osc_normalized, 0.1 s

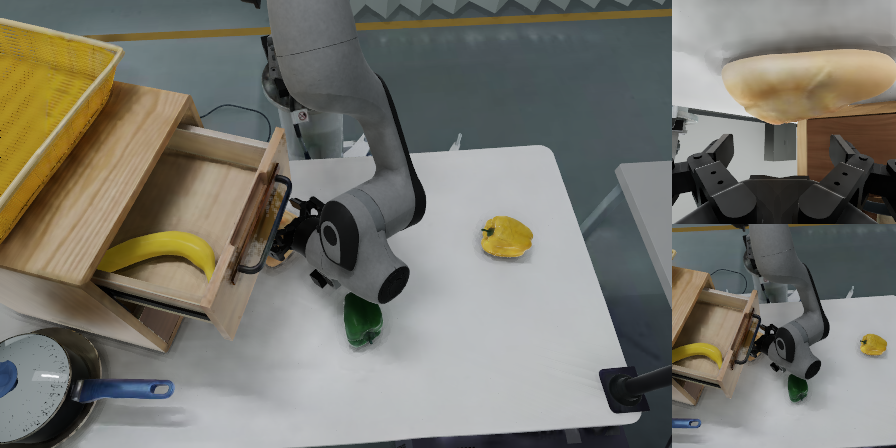R 431 -177 60, -79 -43 -44, 48 -88 0, 85. Camera 915 -188 884, -46 13 -88, 30 95 -2

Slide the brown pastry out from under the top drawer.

[-0.050, -0.027, -0.013, 0.000, 0.001, -0.017, -1.00]
